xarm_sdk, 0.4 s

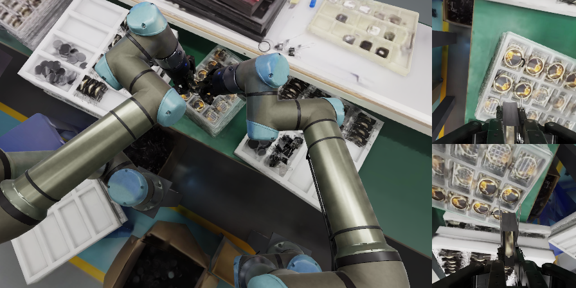R 387 226 292, -1 65 -76, -99 -11 -8, 16. L 386 260 270, 11 -20 -97, 99 11 9, 21. Camera 67 17 1000, 23 11 -97, 43 -90 0
right.set_servo_cartesian([387.2, 226.0, 291.8, -173.8, 40.0, -79.8])
right.set_gripper_position(156)
left.set_servo_cartesian([385.8, 259.9, 270.0, 174.5, 12.4, 95.2])
left.set_gripper_position(202)

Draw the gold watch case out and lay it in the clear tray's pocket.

right.set_servo_cartesian([386.5, 228.0, 291.3, -173.8, 39.9, -79.8])
right.set_gripper_position(158)
left.set_servo_cartesian([385.7, 260.2, 269.8, 174.6, 12.4, 95.2])
left.set_gripper_position(0)
